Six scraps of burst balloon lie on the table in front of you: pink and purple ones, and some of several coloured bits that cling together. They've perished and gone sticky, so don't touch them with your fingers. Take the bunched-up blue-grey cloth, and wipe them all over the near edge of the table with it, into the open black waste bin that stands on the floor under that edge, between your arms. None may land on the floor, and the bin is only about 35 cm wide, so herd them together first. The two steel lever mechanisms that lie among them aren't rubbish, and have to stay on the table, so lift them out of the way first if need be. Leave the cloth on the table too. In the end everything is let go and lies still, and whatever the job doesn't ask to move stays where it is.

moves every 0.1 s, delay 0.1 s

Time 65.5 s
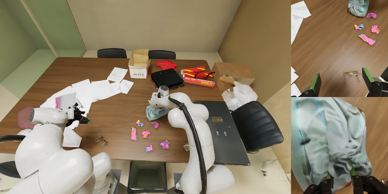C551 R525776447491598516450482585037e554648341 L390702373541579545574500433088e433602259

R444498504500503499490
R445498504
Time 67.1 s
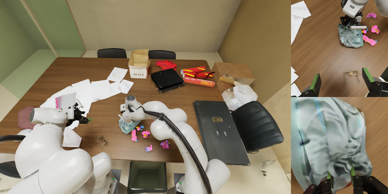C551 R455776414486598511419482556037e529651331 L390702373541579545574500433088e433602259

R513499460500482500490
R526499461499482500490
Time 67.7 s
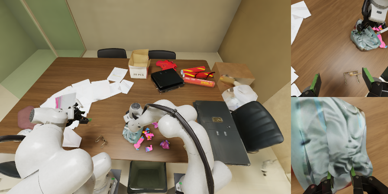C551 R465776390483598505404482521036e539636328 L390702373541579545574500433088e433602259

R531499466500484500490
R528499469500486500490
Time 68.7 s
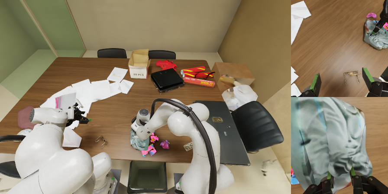C551 R478776374482598501402482497036e549627325 L390702373541579545574500433088e433602259

hold
hold
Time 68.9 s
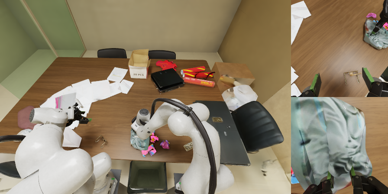C551 R478775374482598501402482497036e549627325 L390702373541579545574500433088e433602259

hold
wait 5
R499499517500507499490
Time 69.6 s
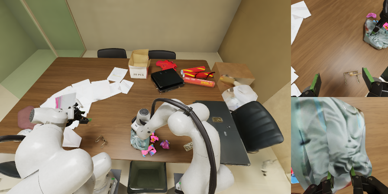C551 R478775374482598501402482497036e549627325 L390702373541579545574500433088e433602259

R499499534500514499490
R498501553500520500490
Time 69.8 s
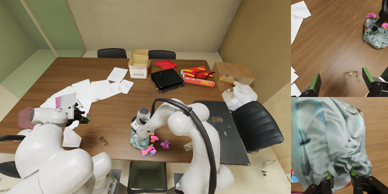C551 R479775378483598502402483504036e549628326 L390702373541579545574500433088e433602259

R498504559500523500490
R501503563500525500490
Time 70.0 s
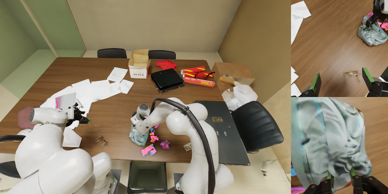C551 R479775390483598505404482521036e547631328 L390702373541579545574500433088e433602259

R501501562500526500490
R503501560500526500490
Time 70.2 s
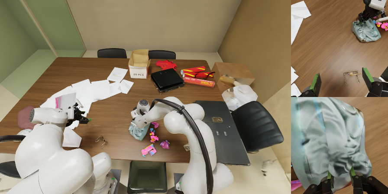C551 R479775404484598508410482539036e546636331 L390702373541579545574500433088e433602259

R505502561500527499490
R516502557500527499490
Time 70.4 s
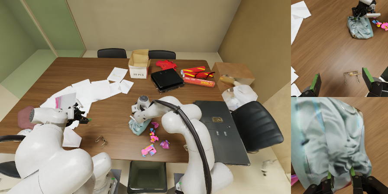C551 R481775416486598511420482557035e544641334 L390702373541579545574500433088e433602259

R527502552500528500490
R545502534500524500490
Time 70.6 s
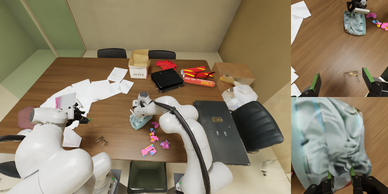C551 R485775428489598514434483573035e542646336 L390702373541579545574500433088e433602259

R554501520500519500490
R559500508500516500490
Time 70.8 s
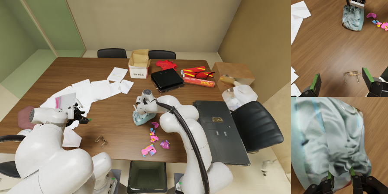C551 R496775435492598515447483583035e544647337 L390702373541579545574500433088e433602259

R560500505501515500490
R559500502500515500490
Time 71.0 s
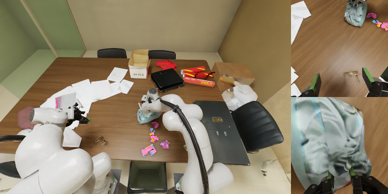C551 R509775437494599516458483589035e548645338 L390702373541579545574500433088e433602259

R558500500500516500490
R552500490500515500490
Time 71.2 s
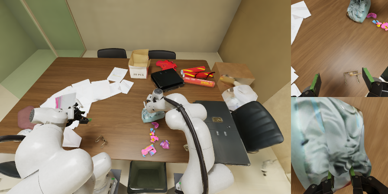C551 R522775438496599516469483594035e552642337 L390702373541579545574500433088e433602259

R545501479501514500490
R529500465501512500490
